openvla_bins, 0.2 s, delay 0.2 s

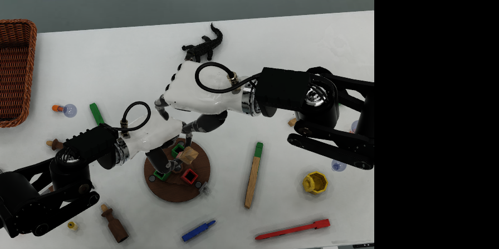R -17 -2 711, -43 70 56, -87 -48 -7, 29, tips -66 117 167, -74 170 184, -68 118 134, -87 121 123, -107 124 112. L -5 61 844, 63 54 55, 50 -83 24, 13, tips 29 117 189, 31 169 199, 38 127 148, 59 132 142, 80 135 135. Camera 931, 0 -38 -93

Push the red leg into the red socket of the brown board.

134 128 131 127 128 132 96 128 128 128 128 128 128 128 128 128 128 128 128 128 128 128 130 133 135 126 126 130 0 128 128 128 128 128 128 128 128 128 128 128 128 128 128 128
